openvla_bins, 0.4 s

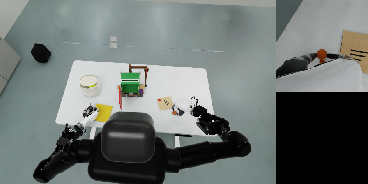R 263 148 1150, -47 55 69, -37 -83 41, 20, tips -25 136 200, -32 174 214, -39 127 163, -60 130 156, -82 134 150. L -350 121 1177, -34 -53 77, 93 -8 36, 33, tips 28 112 189, 30 181 200, 37 127 148, 58 132 141, 79 136 135. Camera 1099, -1 -47 -88

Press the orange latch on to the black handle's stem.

114 126 126 123 120 139 5 128 128 128 128 128 128 128 128 128 128 128 128 128 128 128 135 128 124 131 121 148 45 128 128 128 128 128 128 128 128 128 128 128 128 128 128 128
